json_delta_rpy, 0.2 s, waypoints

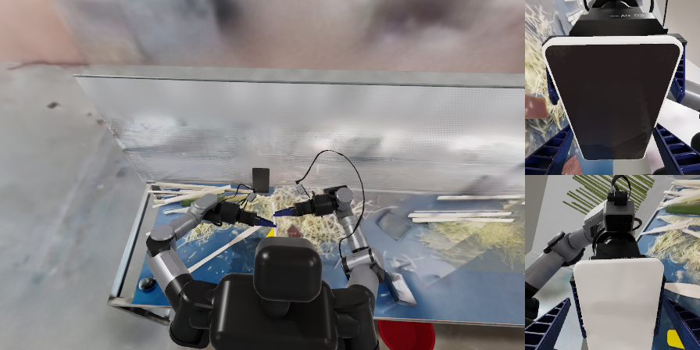R 400 -2 207, -13 99 -7, 50 1 -86, 102. L 363 1 181, -13 -99 -8, -50 0 87, 83. Camera -113 17 1261, 55 4 -83, 5 -100 -1

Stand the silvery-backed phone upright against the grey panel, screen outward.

{"right": {"position": {"x": 0.1, "y": -2.7, "z": -1.4}, "rotation": {"roll": -0.2, "pitch": 0.1, "yaw": -0.1}, "grip": 1.00}, "left": {"position": {"x": 0.8, "y": 1.9, "z": 1.2}, "grip": 0.41}}
